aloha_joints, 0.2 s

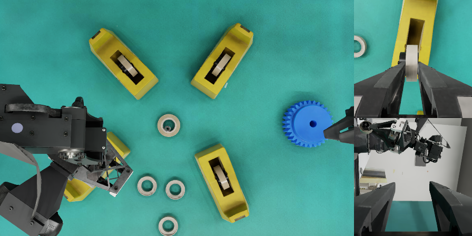R joints -40 -48 86 -60 -68 -52, -13 -227 235, -25 96 12, -7 -15 99, 36. L joints -2 -1 18 -16 83 126, -65 164 159, -27 19 -94, 56 83 0, 11. Camera -1 13 722, 2 0 -100, 1 -100 0
[-0.030, -0.015, 0.321, -0.284, 1.450, 2.202, 0.16, -0.694, -0.833, 1.496, -1.053, -1.186, -0.916, 0.55]

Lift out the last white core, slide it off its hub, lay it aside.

[0.083, -0.031, 0.278, -0.366, 1.452, 2.027, 0.00, -0.685, -0.807, 1.493, -1.037, -1.177, -0.924, 0.57]
